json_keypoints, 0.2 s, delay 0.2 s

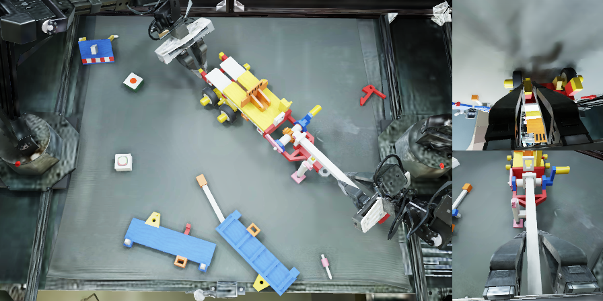R -91 -255 108, 63 61 -48, 70 -72 -1, 15. L 202 70 62, -38 -35 -86, 68 -73 0, 10. Camera -362 5 993, 35 0 -93, 1 -100 0
{"right": {"points": [-166.5, -328.5, 165.1, -103.5, -242.2, 107.7, -79.2, -267.3, 107.3]}, "left": {"points": [246.7, 112.6, 165.0, 211.8, 59.5, 62.0, 191.2, 81.5, 62.1]}}

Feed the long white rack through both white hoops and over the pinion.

{"right": {"points": [-158.1, -320.3, 165.4, -89.9, -239.4, 107.8, -76.0, -253.8, 107.5]}, "left": {"points": [246.7, 112.6, 165.0, 208.4, 63.3, 62.0, 194.7, 77.9, 62.1]}}
